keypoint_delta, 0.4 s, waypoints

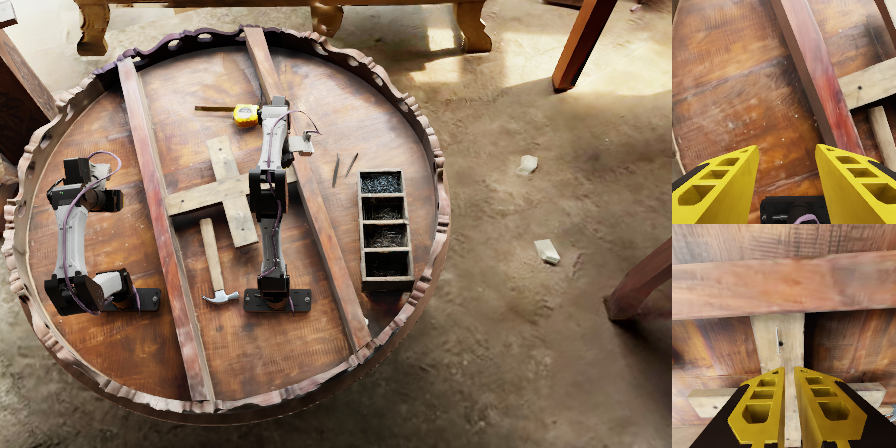R -166 1526 978, -2 100 1, 29 2 -96, 8. L -645 1450 802, 0 89 45, 100 0 -1, 49. Camera 1670, 0 89 45, 100 0 0

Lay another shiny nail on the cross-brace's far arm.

R638486383501490544493499553 L500500500504500500495500500
